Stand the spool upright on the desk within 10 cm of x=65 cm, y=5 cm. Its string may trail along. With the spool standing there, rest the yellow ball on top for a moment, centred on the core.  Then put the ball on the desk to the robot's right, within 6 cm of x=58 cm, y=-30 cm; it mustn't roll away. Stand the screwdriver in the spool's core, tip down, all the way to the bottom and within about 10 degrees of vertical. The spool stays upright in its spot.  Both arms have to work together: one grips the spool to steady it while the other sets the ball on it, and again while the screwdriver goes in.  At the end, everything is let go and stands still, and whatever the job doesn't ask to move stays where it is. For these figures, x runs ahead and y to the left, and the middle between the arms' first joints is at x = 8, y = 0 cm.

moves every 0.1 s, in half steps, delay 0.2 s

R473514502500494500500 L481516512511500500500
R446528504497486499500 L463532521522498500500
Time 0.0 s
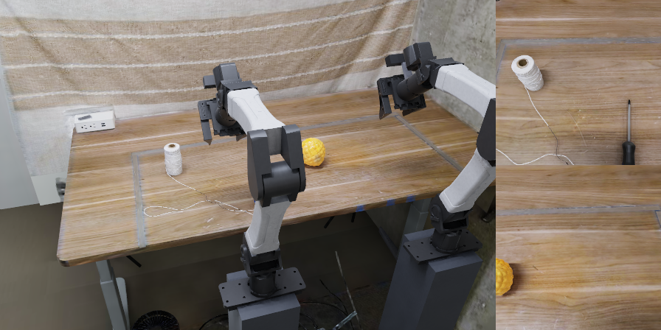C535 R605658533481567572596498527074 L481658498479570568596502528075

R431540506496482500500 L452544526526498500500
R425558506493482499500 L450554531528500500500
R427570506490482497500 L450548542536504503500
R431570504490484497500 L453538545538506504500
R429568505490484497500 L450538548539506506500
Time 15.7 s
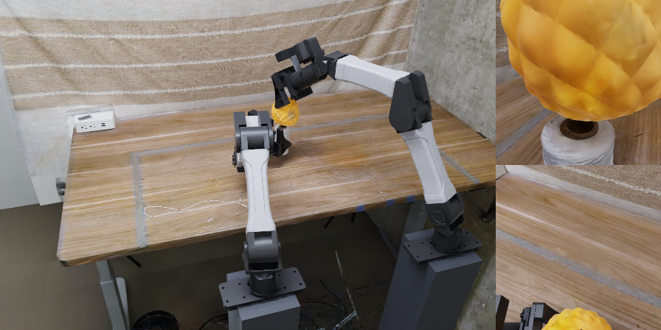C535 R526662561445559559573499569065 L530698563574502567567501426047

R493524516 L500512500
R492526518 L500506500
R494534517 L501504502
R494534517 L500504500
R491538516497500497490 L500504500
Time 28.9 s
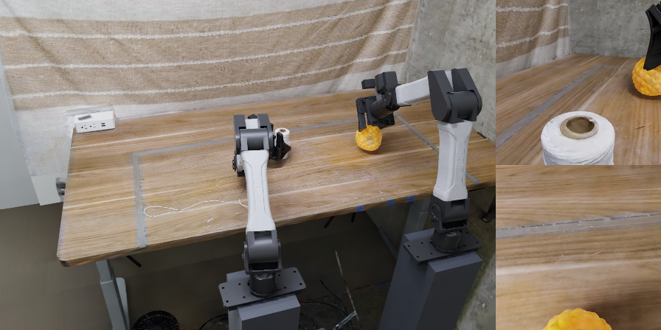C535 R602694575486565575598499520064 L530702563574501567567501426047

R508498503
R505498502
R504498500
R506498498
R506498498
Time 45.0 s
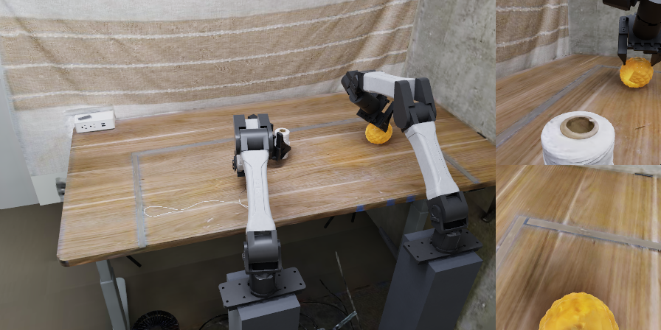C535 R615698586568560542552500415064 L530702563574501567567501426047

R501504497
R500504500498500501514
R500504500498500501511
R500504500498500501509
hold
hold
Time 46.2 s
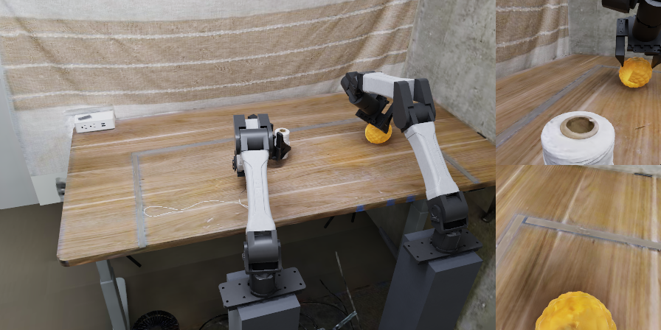C535 R615699586568560541552499415075 L530702563574501567567501426047

hold
hold
R502502499500500500477
R502502499500500500477
R504502499498500501484
R504500499498500501485
R504500499498500501485
R504500499
R504500499
R504500499
hold
hold
R504500499
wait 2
R502482499
R500464500500500500490
R488450492502494499490
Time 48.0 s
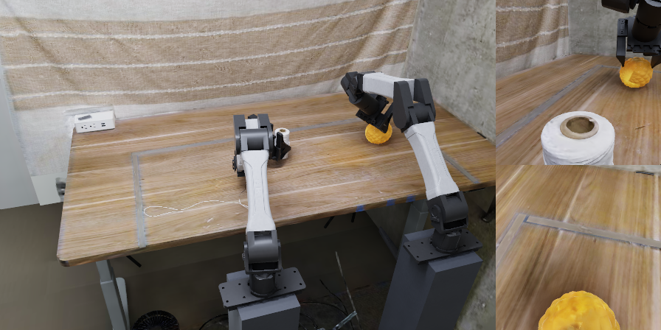C535 R615699586568561541552499415068 L530702563574501567567501426047

R478440483504490499490
R458440471506482500490
R446436461507474501490
R448438471510476503490
R439442483512476504490
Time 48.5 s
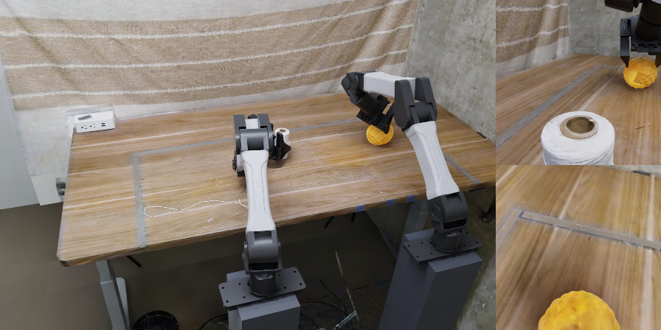C535 R615698580567562540556493417068 L530702563574501567567501426047

R440446496518476508490
R442444500521478509490
R447438506522482511490
R449446514522486511490
R456454520524492512490
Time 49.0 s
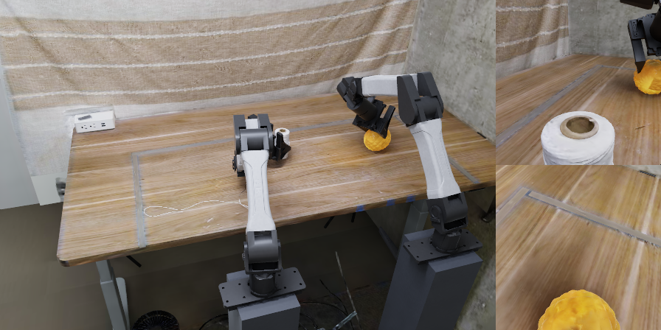C535 R609698572563563545566487426068 L530702563574501567567501426047

R460456523527494513490
R462462524525494514490
R460464524525496514490
R463468526522496513490
R463474526522496513490
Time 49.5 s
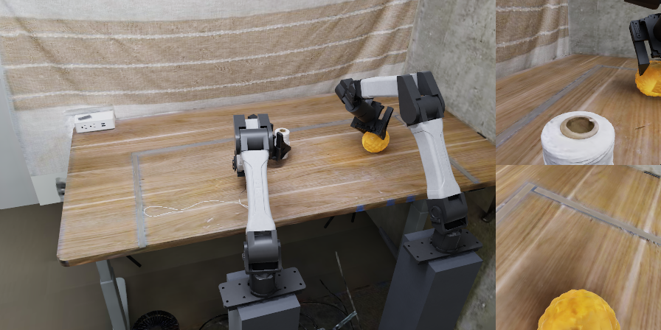C535 R609699572563562547567487427068 L530702563574501567567501426047

R464476527523496514490
R465476527523496514490
R465476527521498515490
R465476527521498515490
R465476527519498516490
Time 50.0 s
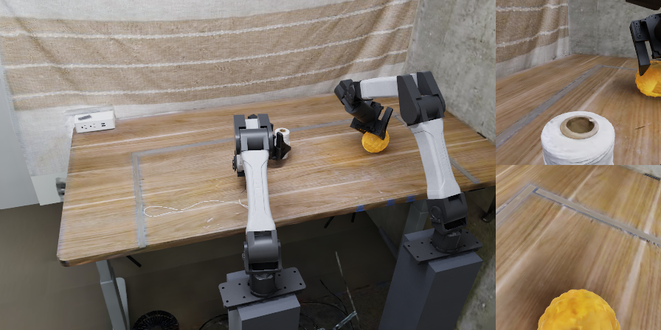C535 R608699571563561548567488427068 L530702563574501567567501426047

R465476527519498516490
R465476527519498516490
R465476527519498516490
R465476527519498516490
R465472527521498515490
R465470527521498515490
R466466529522498517490
R466462529522498517490
R466462529522498517490
R466462529522498517490
R466462529524498516514
R466462529524498516507
R466462529524498516506
R466460529524498516500
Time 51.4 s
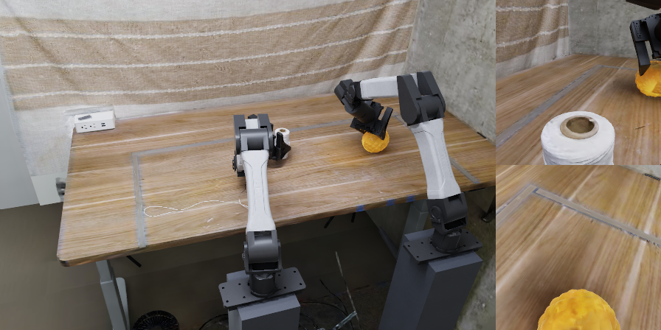C535 R608699571563561548567487427075 L530702563574501567567501426047

R467460530524498516500
R467460530524498516500
R473458528524500512500
R480464521518500508500
R494470511512500504500
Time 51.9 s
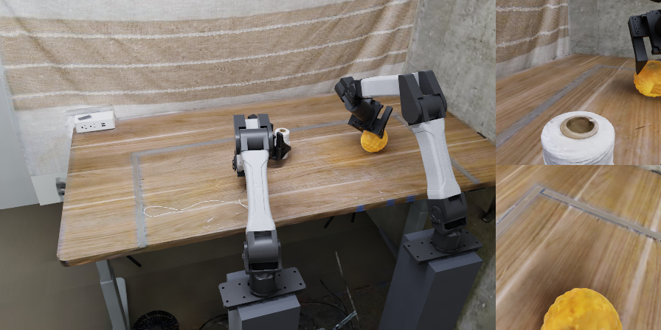C535 R604696573558562553569497428074 L530702563574501567567501426047

R507472501508502499500
R514476499505504496500
R520482496501504493500
R522486496499504492500
R522488496498504490500
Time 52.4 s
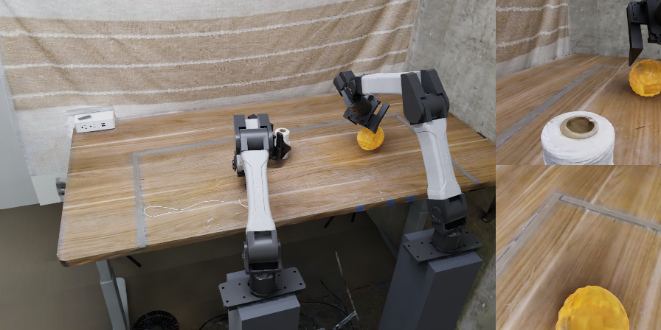C535 R601692575554562557570506429074 L530702563574501567567501426047

R522488496498504490500
R522488496500504489500
R522488496500504489500
R522488496498504490500
R517490495499502492500
R512490497498502494500
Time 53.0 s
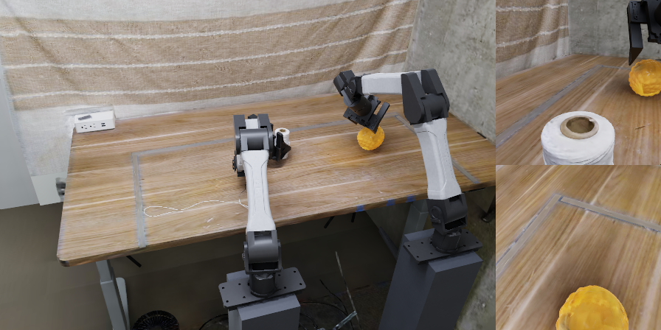C535 R601692575555561557569505428074 L530702563574501567567501426047

R506490500
R503492501
R499496503
R499496503
R499498503
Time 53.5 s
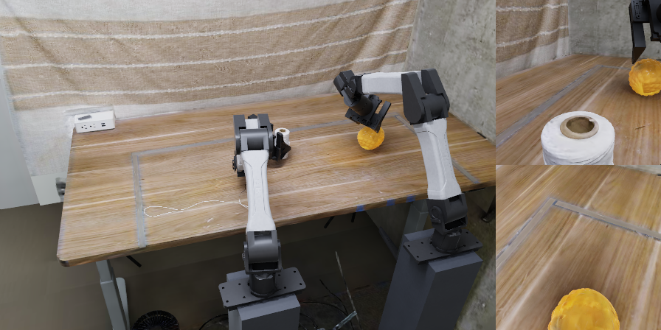C535 R603691574557560556569502428074 L530702563574501567567501426047

hold
hold
hold
R500470500 L499502498500500500528
R500442500 L499502498500500500528
R488436498500492506500 L500498500503498501519
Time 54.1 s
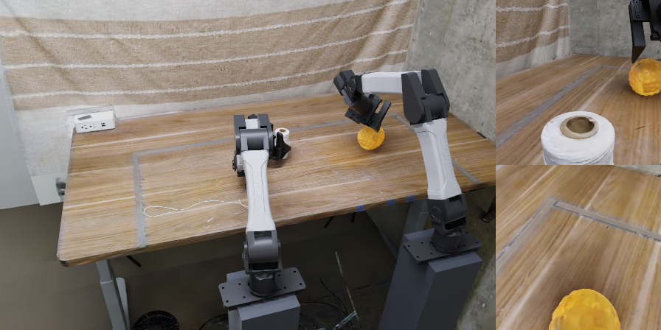C535 R603690574557560556569502428074 L530703563574502567567500426055

R479446491500482511500 L500474504512498502500
R468480480494470517500 L499456509518498501500
R455510479492462523500 L497454510518498501500
R446538483491456527500 L481444497518500501500
R438548490493452531500 L469438482513500501500
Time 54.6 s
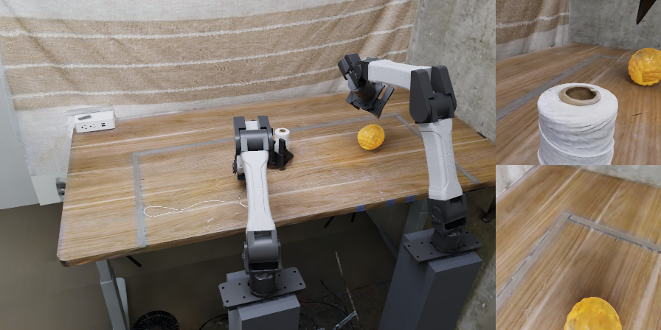C535 R599677573545562564577510437074 L530707562574505567567496426074

R434546496496450534500 L457424468512502502500
R433534499500450537500 L445408466513500501500
R432524501507448534500 L445400460513502501500
R431520500512448530500 L454404449512504502500
R445516503511460522500 L476430460509506501500
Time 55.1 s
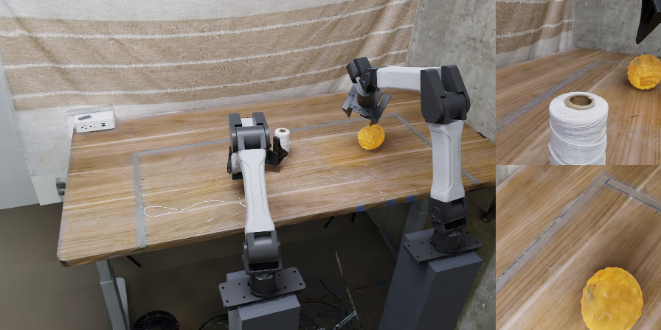C535 R591683570518570569587522456074 L522700557572503569569498428074

R447516502512460519500 L486450460493500499482
R447516502514456518500 L492468458480492497482
R447520496516452519500 L493478445464484495494
R444520494517448521500 L487478445459478495508
R442516495520448522500 L482486445457472494500
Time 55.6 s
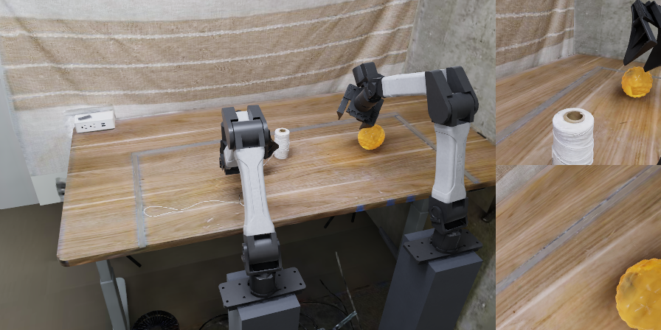C535 R582685569492566575592534481074 L518691547571507570571493430059

R439512494520446522500 L481500443452470493500
R439510492523446521500 L482512438447468497500
R438508490526446517500 L481516436445468498500
R442510489530446516500 L481514432445470503500
R444512488531448513500 L483516429443470503500
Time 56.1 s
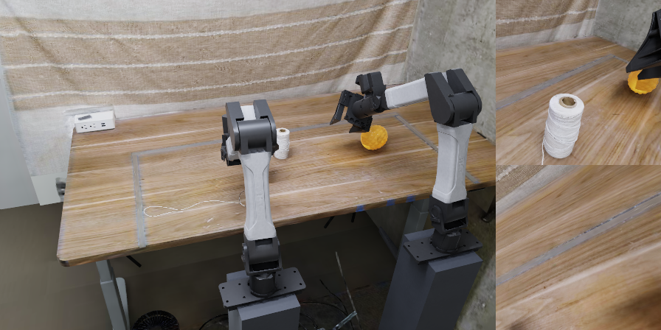C535 R573688567463555575589544512074 L515687537558524578582477447056

R447516487531448513500 L487520423441472504500
R447524487530448512500 L490522420441472504500
R449534486530448510500 L491520419441472509500
R451546481527450509500 L490514420444474511500
R454548475526450507500 L489504423446474515500
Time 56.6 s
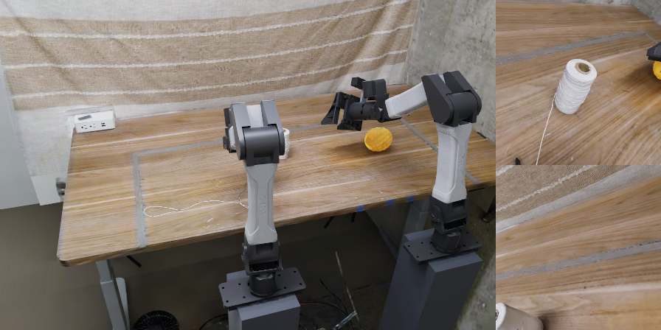C535 R564685566438536570577545546074 L512689525543550575590468470056

R454544475526450507500 L487496425448474516500
R455540475531450507500 L485494424449474518500
R457540474533452506500 L485494420449474518500
R459540473535454506500 L484496418449476523500
R460540471536454503500 L486494415449478524500
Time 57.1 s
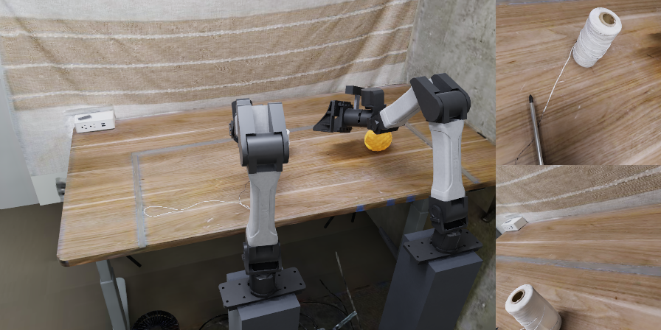C535 R555687565419521555558536573074 L510690513527575561596473491056

R458540471536454503500 L484490416451482528500
R458536471536456503500 L483488419455482527500
R468530478527466504500 L486490437465486520500
R470522480526470505500 L488492442469486519500
R471518481523472504500 L489492451473488517500
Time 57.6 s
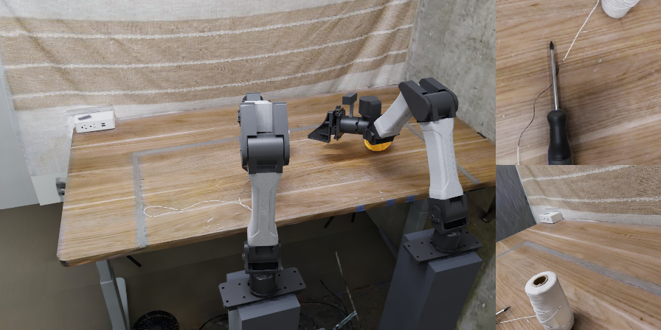C535 R550691562408509538539521590074 L509690501510591540599487505056

R471522481520474503500 L491490456474488517500
R473528481518476501500 L492492464477490513500
R478532478511480500500 L494494474482492509500
R478536478511480500500 L495498483487492505500
R477536479512478502500 L499496492493494503500
